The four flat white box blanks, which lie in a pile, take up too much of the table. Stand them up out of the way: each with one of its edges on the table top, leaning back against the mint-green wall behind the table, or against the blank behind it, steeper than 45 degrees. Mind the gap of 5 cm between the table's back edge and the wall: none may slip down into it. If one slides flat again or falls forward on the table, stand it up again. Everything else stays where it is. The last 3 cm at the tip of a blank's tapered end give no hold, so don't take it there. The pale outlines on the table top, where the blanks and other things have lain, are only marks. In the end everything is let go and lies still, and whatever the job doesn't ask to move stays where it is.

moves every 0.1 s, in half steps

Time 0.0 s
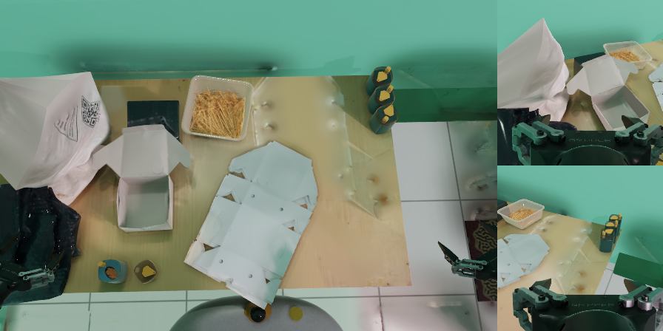C573 R611737290464560572589500545104e602694153 L389738282525560576595501467103e416697148

R489504505498502500500
R479508508
R448514519494506497500
R429524528490510495500
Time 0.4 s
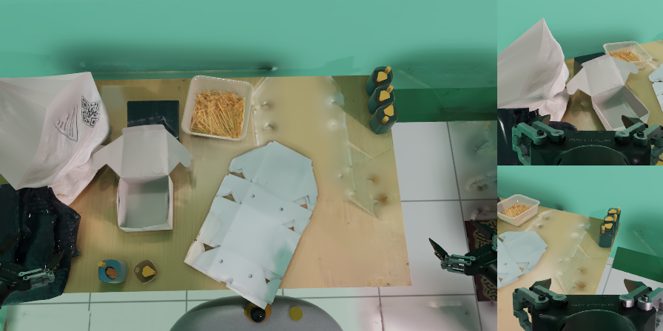C573 R606740292469564570592501540104e602694153 L389738282525560576595501467103e416697148

R392526540490510495500e499518514
R377532547486512495500e542492526
R361534547486510495500
R361538545484510495500
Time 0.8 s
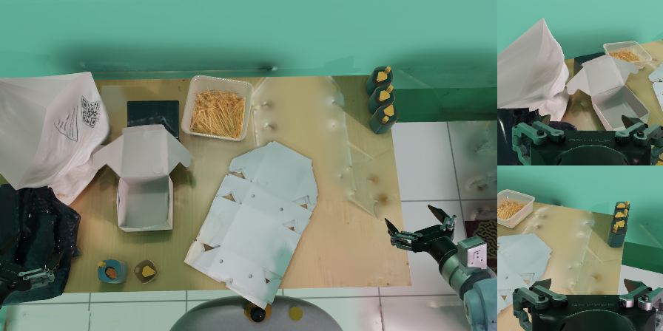C573 R585746303478570568595500530104e612692162 L389738282525560576595501467103e416697148

R358556537479514492500e658450681
R348562538475518490500e619504736
R342566540473518487500e562554767
R342570540471518483500e499596775
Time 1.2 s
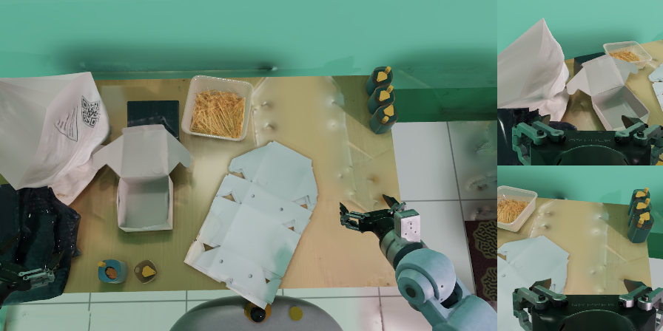C573 R562754311486577563598503519104e626695192 L389738282525560576595501467103e416697148

R343570544470518481500e433624765
R338562553474516481500e375634740
R334552561477514484500e334624706
R343542564483514488500e378528734
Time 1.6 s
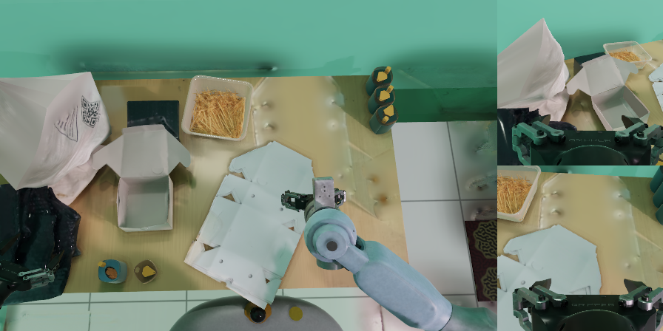C573 R537765318500587550600496507104e609716228 L389738282525560576595501467103e416697148

R368542560485516491500
R400542565487516485500
R410542566488516483500e381406680
R416544559487514487500e365452608
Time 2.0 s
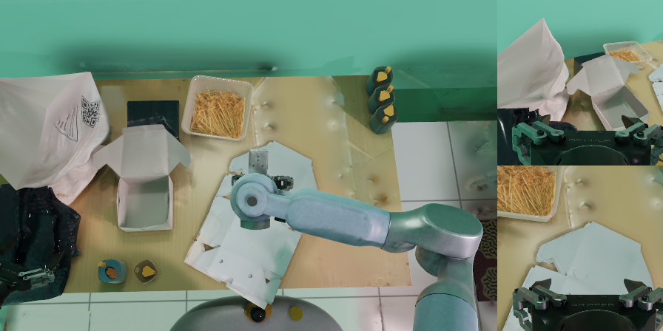C573 R507776328510593536599491495104e586699276 L389738282525560576595501467103e416697148

R435552546491514491500
R443560535495512493500
R450570519493510493500
R457574512490510495500e410496514
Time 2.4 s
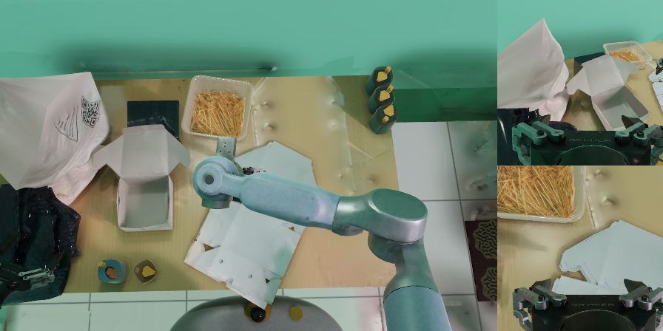C573 R494786334515594531599487489104e567699282 L389738282525560576595501467103e416697148

R473558510492508495500e434486514
R490534519499506494500
R495516510
R500508502
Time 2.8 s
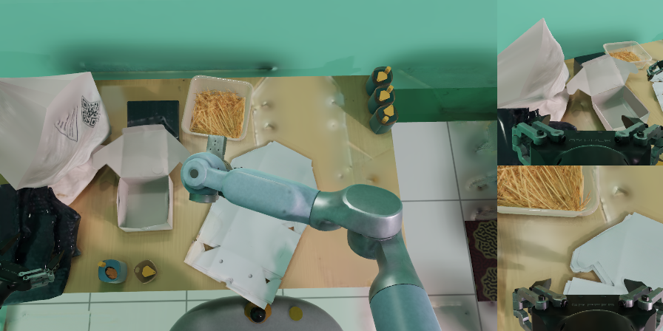C573 R490794335519594527598485486104e557698283 L389738282525560576595501467103e416697148

R502504498
hold
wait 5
R500512500
R500524500
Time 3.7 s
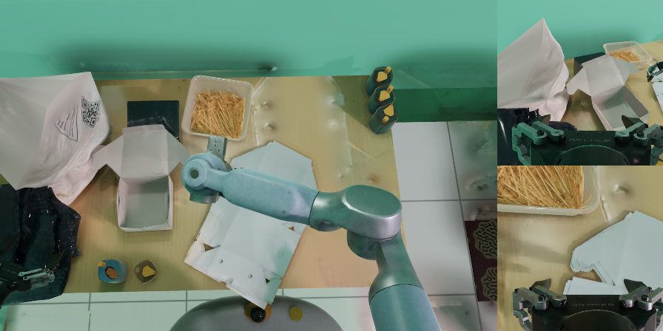C573 R490796335519594527598485486104e556698283 L389738282525560576595501467103e416697148

R502524500
R502516500
R500512502e495486510
R500512502e493484511
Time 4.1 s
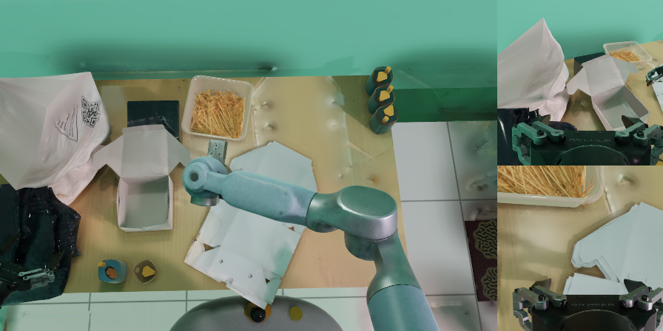C573 R490800334518595526598485486104e555698283 L389738282525560576595501467103e416697148

R503502510
R503498506
R500496504
R500496504
R500496504
R500496504
